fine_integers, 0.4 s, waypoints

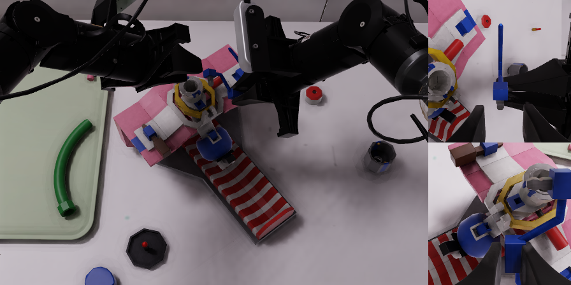R 373 -29 183, 6 65 -76, 97 13 19, 12. L 375 46 244, 24 -72 -65, -3 -67 74, 25. Camera -28 -8 864, 43 2 -90, 2 -100 -1
37322,-2940,18310,-16645,-20416,-8089,1228,37457,4625,24402,22882,865,2984,2488

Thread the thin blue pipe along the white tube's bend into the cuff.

37097,-2564,18846,-16339,-20503,-8176,0,37443,4548,24361,22838,893,2941,2437
